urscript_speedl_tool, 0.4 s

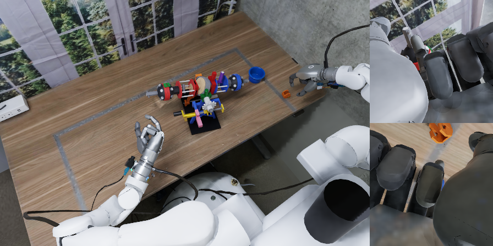R 508 985 737, 0 100 1, 28 1 -96, 42, tips -62 -128 237, -60 -180 238, -24 -130 145, -1 -129 144, 15 -131 138. L -159 865 504, -55 -18 81, 76 -50 41, 33, tips -56 148 222, -57 189 221, -26 152 124, -7 162 127, 13 158 114. Camera 1093, 0 87 50, 100 0 0

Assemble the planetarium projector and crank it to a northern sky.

speedl(in_tool([0.027, 0.017, 0.016, 0.00, 0.00, 0.00]), a=5) # right
rq_move(136) # right
set_thumb([0.000, 0.000, 0.000]) # right
set_index([0.000, 0.000, 0.000]) # right
set_middle([0.000, 0.000, 0.000]) # right
set_ring([0.000, 0.000, 0.000]) # right
set_little([0.000, 0.000, 0.000]) # right
speedl(in_tool([-0.009, -0.030, 0.001, 0.02, 0.05, -0.04]), a=5) # left
rq_move(163) # left
set_thumb([0.000, 0.000, 0.000]) # left
set_index([0.000, 0.000, 0.000]) # left
set_middle([0.000, 0.000, 0.000]) # left
set_ring([0.000, 0.000, 0.000]) # left
set_little([0.000, 0.000, 0.000]) # left
